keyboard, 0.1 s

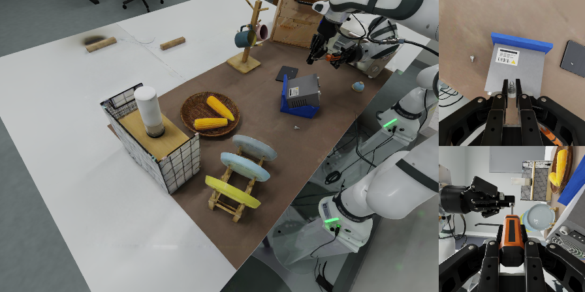R 573 505 856, -88 -11 -46, -10 99 -4, 25. L 433 483 783, -7 100 -5, 6 6 100, 13. Camera 743, 6 83 55, 100 -8 0

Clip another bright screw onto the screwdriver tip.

R> x25 L> a1 r1 s1 i1 q6 j1 x13
